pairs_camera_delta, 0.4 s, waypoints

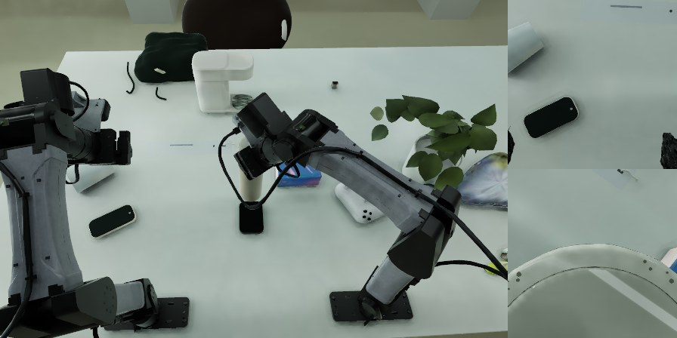R -3 -22 724, -32 13 94, 80 -50 34, 63. L -314 -34 638, -4 8 100, 100 -4 5, 94. Camera 826, 2 -55 -83

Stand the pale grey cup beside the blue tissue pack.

R: position x=-14 y=-79 z=+47 rotation rx=+3.0 ry=-3.4 rz=+1.0 grip=-41 | L: position x=+0 y=+0 z=+0 grip=+1
